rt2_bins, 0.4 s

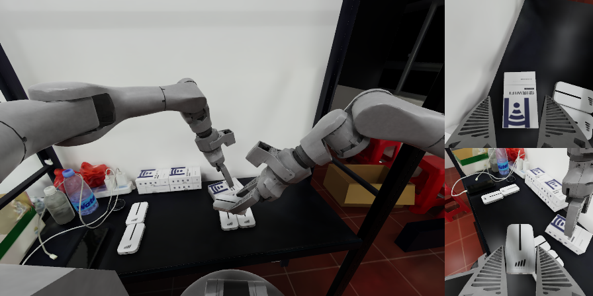R 177 3 151, 20 59 -78, 95 -33 0, 61. L 384 50 92, 21 -27 -94, -87 -49 -6, 104. Base. Camera -241 27 557, 89 4 -46, 5 -100 -1

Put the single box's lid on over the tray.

0 128 128 128 128 128 128 139 128 128 128 128 128 128 33 132 127 128
